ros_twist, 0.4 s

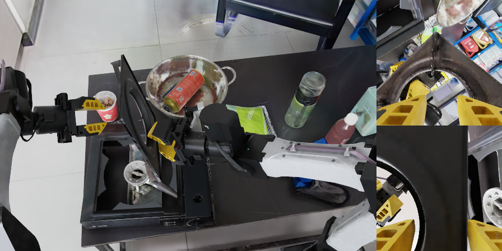R 295 70 203, 44 84 -33, -18 -27 -94, 46. L 342 188 266, 25 -85 -46, 83 -6 56, 27. Camera -88 66 826, 55 -10 -83, -18 -98 0

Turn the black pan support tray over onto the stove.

right_twist: {linear: {x: -0.012, y: -0.031, z: -0.018}, angular: {x: -0.68, y: 0.04, z: 0.04}}
right_gripper: {position: 0.001}
left_twist: {linear: {x: -0.040, y: 0.096, z: 0.020}, angular: {x: 0.48, y: -0.42, z: -0.13}}
left_gripper: {position: 0.038}
